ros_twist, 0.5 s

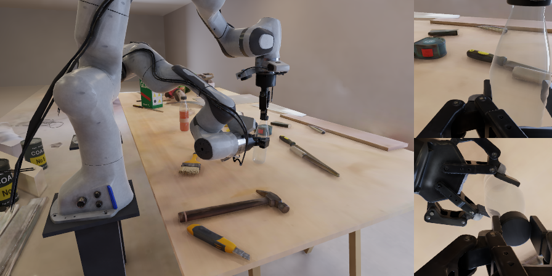R 600 -214 202, 1 -2 -100, 66 75 -1, 32. L 597 -217 107, 90 40 -15, 40 -91 -1, 53. Camera 33 -1018 450, 35 87 -34, 93 -37 0

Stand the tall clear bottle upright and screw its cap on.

right_twist: {linear: {x: 0.004, y: 0.002, z: 0.004}, angular: {x: -0.03, y: -0.02, z: -0.94}}
right_gripper: {position: 0.000}
left_twist: {linear: {x: 0.000, y: 0.000, z: 0.000}, angular: {x: 0.00, y: 0.00, z: 0.00}}
left_gripper: {position: 0.012}
